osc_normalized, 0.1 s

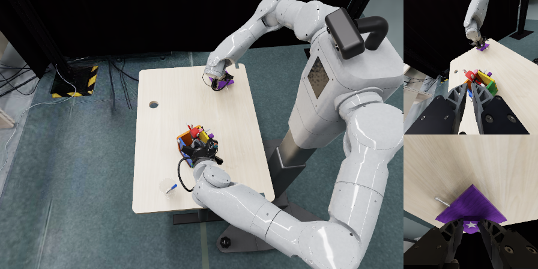R 249 -470 42, -20 -48 -86, 91 -42 2, 30. L 404 26 253, 6 -85 -53, -87 22 -45, 6. Camera 428 470 1071, -4 -50 -86, -100 9 0

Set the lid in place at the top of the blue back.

[0.002, 0.003, 0.090, 0.000, 0.000, 0.000, 1.00, -0.003, -0.001, 0.015, 0.001, -0.007, -0.007, 0.39]
